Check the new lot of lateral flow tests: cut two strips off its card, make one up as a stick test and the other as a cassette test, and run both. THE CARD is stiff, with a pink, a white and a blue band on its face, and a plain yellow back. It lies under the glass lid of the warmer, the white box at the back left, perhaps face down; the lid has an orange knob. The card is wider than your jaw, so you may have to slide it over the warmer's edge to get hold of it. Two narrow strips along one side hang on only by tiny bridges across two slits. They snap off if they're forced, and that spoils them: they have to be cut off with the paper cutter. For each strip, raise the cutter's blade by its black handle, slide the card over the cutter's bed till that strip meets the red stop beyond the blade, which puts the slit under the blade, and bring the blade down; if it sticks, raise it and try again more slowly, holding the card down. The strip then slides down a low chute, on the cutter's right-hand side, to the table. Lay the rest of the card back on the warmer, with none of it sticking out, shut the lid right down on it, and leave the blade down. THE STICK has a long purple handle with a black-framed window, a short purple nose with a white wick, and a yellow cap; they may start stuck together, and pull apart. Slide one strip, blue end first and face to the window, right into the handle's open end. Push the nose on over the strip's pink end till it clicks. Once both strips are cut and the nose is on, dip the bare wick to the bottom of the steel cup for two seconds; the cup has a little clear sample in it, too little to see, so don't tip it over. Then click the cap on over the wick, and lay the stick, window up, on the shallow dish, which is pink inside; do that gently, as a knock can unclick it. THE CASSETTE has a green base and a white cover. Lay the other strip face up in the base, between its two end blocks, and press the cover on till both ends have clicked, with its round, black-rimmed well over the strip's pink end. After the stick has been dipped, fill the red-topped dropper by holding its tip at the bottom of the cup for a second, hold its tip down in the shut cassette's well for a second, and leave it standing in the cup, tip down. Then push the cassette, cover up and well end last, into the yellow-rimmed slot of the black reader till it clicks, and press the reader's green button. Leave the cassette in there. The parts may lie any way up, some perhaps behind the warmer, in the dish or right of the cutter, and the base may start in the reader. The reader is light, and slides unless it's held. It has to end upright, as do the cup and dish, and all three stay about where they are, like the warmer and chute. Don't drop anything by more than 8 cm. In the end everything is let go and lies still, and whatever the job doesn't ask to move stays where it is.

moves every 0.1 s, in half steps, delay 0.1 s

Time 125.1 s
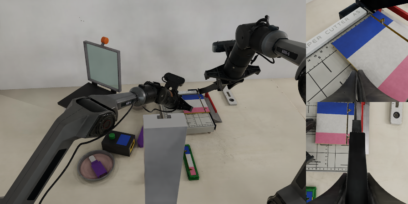C539 R559611408498592539599497512018 L529650434544568559580500440000

R491450533529502509490
R491450533527502508490
R493450534525504508490
R493450534525504510490
R493450534525504508490
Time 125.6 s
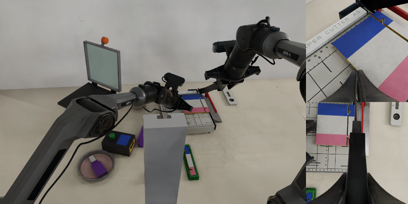C539 R559611408498591541599497512018 L529650434544568559580500440000

R493450534525504508490
R493450534525504508490
R493450534525504510490
R493450534525504510490
R493452534523504508490
R491454531523504508517 L500504500
R493456530523504508517 L500510502
R494460524521502508514 L500512504
R500494498 L499516506
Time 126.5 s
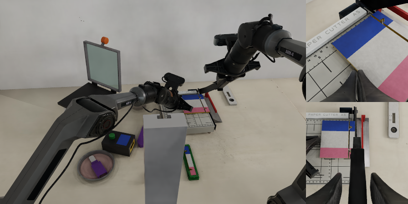C539 R558605413496586551600500509033 L529650434544568559580500440000

R503516484494498499500 L505516507502500498500
R504526478490498499500 L512514505
R504528476490498499500 L526510504506502497500
R504526476490498499500 L536506505509504495500
R504526476490498497500 L538506503509504493500
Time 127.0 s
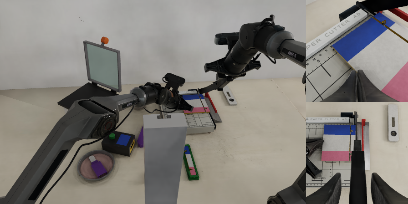C539 R558606412495585552600500509034 L530650436545566560580500440000

R502524476492498497500 L538508499507506495500
R504524478492498499500 L530510497504506496500
R504522480492498499500 L526512496504504496500
R504520482492498497500 L518512496
R504518482492498497500 L512512495
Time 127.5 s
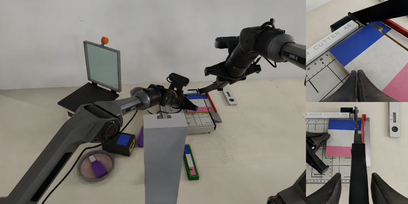C539 R558608410495586551600500509034 L535650437548562562579500438000

R503516484492498497500 L503512494500502502500
R503516486492498497500 L497508494498500504500
R503514486492498497500 L487506493496500504500
R505514486492498497500 L479504492493498505500
R505514488492498497500 L479504492493498505500
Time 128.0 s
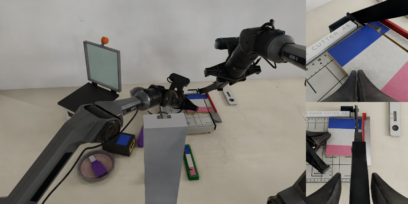C539 R558608410495586551600501509034 L535650436548562562579500438000

R505514488492498497500 L482502494495498506500
R505514486492498497500 L486502497
R505514486492498497500 L490504497
R505514488492498497500 L494504497
R505514486492498497500 L494506497
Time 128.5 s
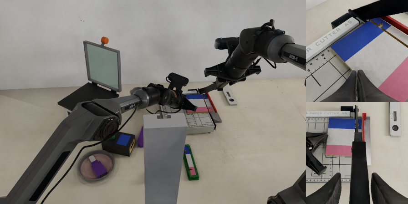C539 R558608410495586551600501509034 L533649436547564561579500439000

R505514486492498497500 L494506497
R505514488492498497500 L494506497
R505514488492498497500 L494504497
R505514486492498497500 L494504497
R505514486492498497500 L494504497
R505514488492498497500 L494504497
R505514486492498497500 L496504500
R505514486492498497500 L496504500
R505514488492498497500 L496504500
R505514486492498497500 L496502500
R505514486492498497500 L496502500
R505514488492498497500 L496502500
R505514488492498497500 L496502500
R505514486492498497500 L496504500
R505514486492498497500 L496502500
R505514488492498497500 L496502500
R505514488494498497500 L496502500
R505514486492498497500 L496502500
R505514486492498497500 L496502500
R505514486492498497500 L496502500
R505514486492498497500
R505514486492498497500
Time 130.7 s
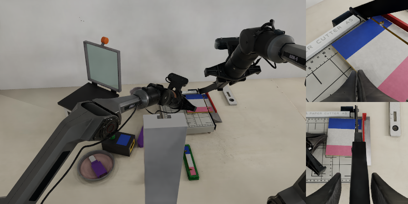C539 R558608410495586551600501509034 L533650436546565561579501439000

R505512488494498497500
R503510490494498499500
R501506494
R501504494
R502504496
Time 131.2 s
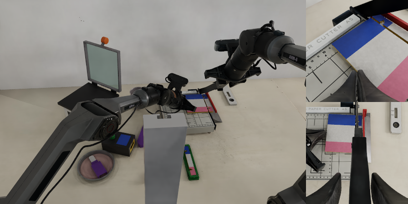C539 R558609408495587550600500510034 L533650435546565560579501439000

R502504496
R502502496 L500504500
R502502498 L500510502
R502502498 L500514502
R502502498 L500518502
L504516502
L506514503500502498500
L514512503502502496500
L522510504505502494500
L528506507507502495500
L530506507509504495500
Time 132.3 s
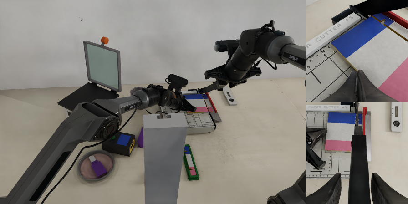C539 R559610408495587549599500510034 L533651436547564561579500439000

L526506502507504495500
L522508498504504496500
L520510496
L520510496
L511508493502502500500
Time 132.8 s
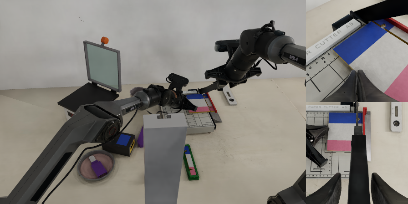C539 R559609408495587549599500510034 L534650438548562562579500439000

L501504492498500502500
L493502489
L487498491496500504500
L489494493
L492494497
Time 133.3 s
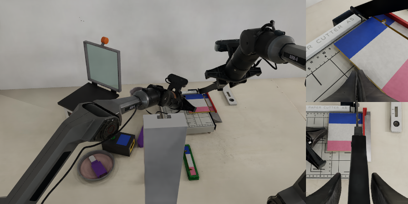C539 R559609408495587549599500510034 L533651436546564561579500439000

L496498498
hold
hold
hold
L504496500
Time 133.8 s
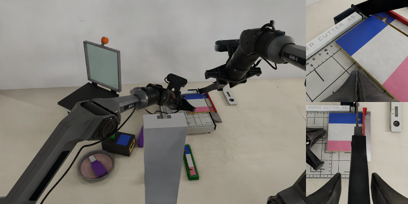C539 R559609408495587549599500510034 L532651436546565560579500439000

L504498500
L502496500
L502496500
hold
L502498502
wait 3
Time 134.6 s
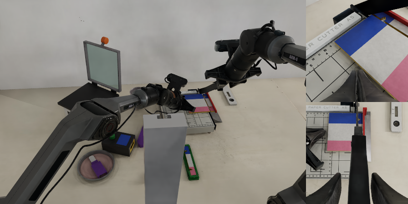C539 R559609408495587549599500510034 L532650435546565560579500439000

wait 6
R500500500500500500466
R500500500500500500466
R500500500500500500481
R496500500500500500484
R496500500500500500484
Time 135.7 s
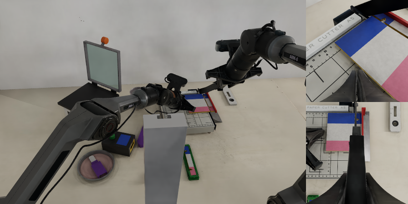C539 R559609408495587549600500510017 L532650436546565560579500439000

R498500500500500500484
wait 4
R500532476496500500490
R502562454492500499490
R503574448490500499490
R503578448484500499490
R503580450480498496490
R503584450478498496490
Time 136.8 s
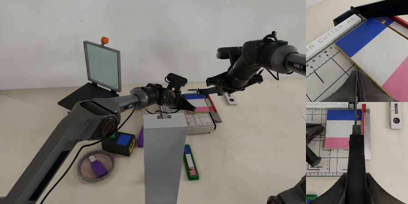C539 R560614405494585552600501509018 L532650436547565560579500439000

R503594446476498496490
R503604442472500495490
R503612442470500495490
R503606448472498495490
R501592462478498496490
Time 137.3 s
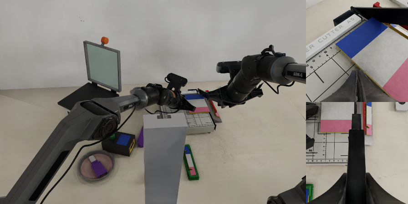C539 R560624398495589546600501509018 L532650436547565560579500439000

R501588468482498496490
R501582470484498497490
R498576474484498497490
R500560482488498497490
R497544488492498497490
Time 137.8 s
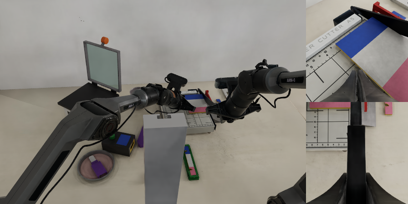C539 R561635393496592539600501508018 L532650436547565560579500439000

R499532492
R497526494
R496522496
R498520496
R496520496
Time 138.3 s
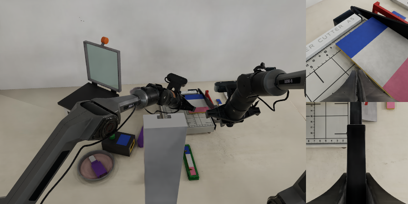C539 R561637393496593537600501508018 L532650436547565560579500439000

R496518496
R496518496
R496516496
R498526496
R497534494496496500490
R499550490494496497490
R499564488492498497490
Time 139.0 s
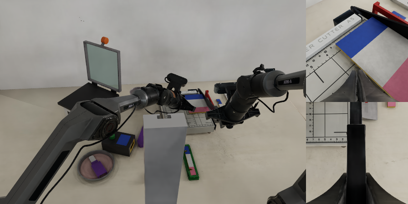C539 R561639392496593537600501508018 L532650436547565560579500439000

R499560490492498497490
R497548494494498499490
R498536496
R498532496
R498532498498498500490
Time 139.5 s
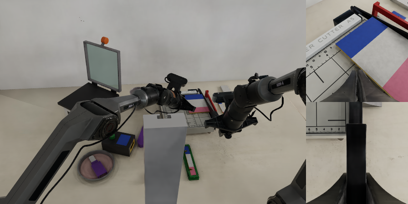C539 R561648390497594533600500508018 L532650436547565560579500439000

R498532498496498498490
R498530498
R498528498
R496522500
R496518500
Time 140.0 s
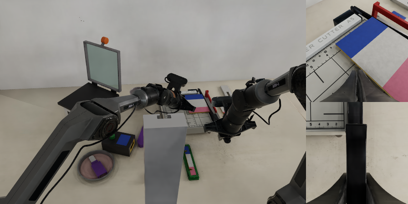C539 R561651390497595531600500508018 L532650436547565560579500439000

R498518500
R496518500
R496518500
R498518500
R496518500
R496518500
R496518500
R498518500
R496518500498498500532 L500500500498498500540
R496518500498498500532 L500500500498498500540
R498516500500498500524 L500500498500500500532
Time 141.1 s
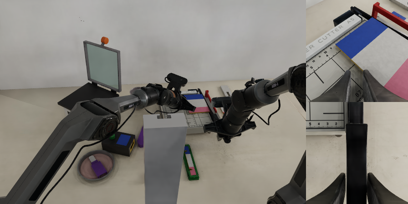C539 R561653390498595530600500509043 L532650436547564561579500439032

R498504500502498500506 L498502498498500502513
L498504498
R500504498 L498504498
R500504496 L498506496
R500504496 L498506496
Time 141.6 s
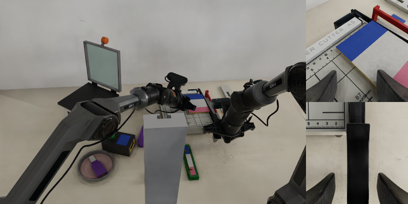C539 R561653390497595531600500509048 L533649436547564561579500439045

R500504496 L498506496
R500504496 L498506496
R500504496 L496506496
R500504496 L496506496
R501488490 L489492491
R501470488 L483480486
R502444480 L452458478491500505500
R502426474 L422434475487498507500
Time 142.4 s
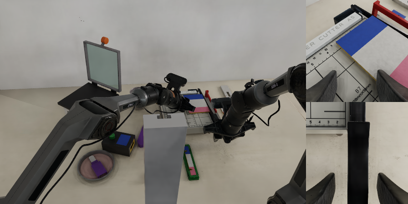C539 R561651389497595531600500510048 L531649434546566559579500439045

R493428511508496501500 L394416470477498506500
R485438551520490502500 L381412465469500505500
R469444600528486503500 L391400460468502497500
R458446629532484501500 L406388455473502490500
R447456646528486501500 L424374457481502484500
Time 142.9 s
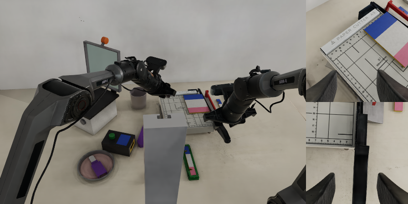C539 R559640397495592539599499515048 L510631430544575550580492441045

R440466649524488502500 L433366462490500481500
R438482647514496503500 L434364472498500480500
R437492645507502507500 L432366478504498480500
R442498625499510514500 L421374491510496483500
R450500606492516521500 L409382502515494485500
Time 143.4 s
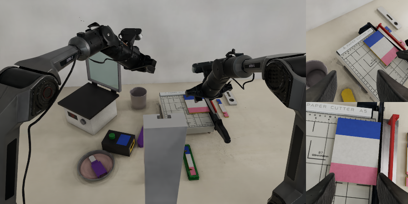C539 R546637428490586550598499520048 L496603427553569549580480443045

R465498571490518523500 L396400519521494492500
R478492544490514521500 L387414530524492498500
R494490522495510514500 L378440543526492506500
R501490510497508508500 L371454551527492510500
R504492504 L383472548523494514500
